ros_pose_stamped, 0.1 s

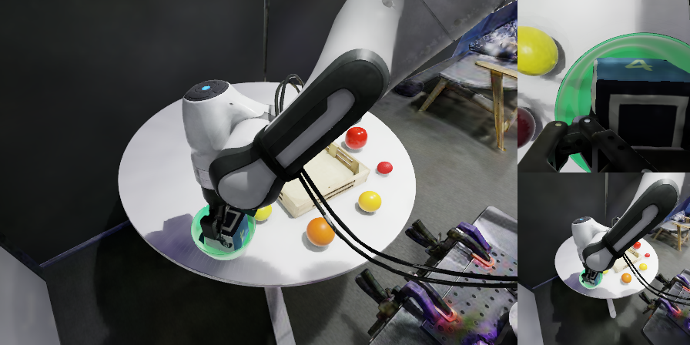R 553 325 81, -3 0 -100, -52 86 1, 72. Camera 217 494 622, 56 -44 -70, -61 -79 1
pose: {position: {x: 0.5525, y: 0.3252, z: 0.0805}, orientation: {x: 0.268, y: -0.963, z: -0.003, w: 0.016}}
gripper: {position: 0.0717}

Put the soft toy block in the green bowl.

pose: {position: {x: 0.5604, y: 0.3292, z: 0.0639}, orientation: {x: 0.267, y: -0.964, z: 0.000, w: 0.001}}
gripper: {position: 0.0312}
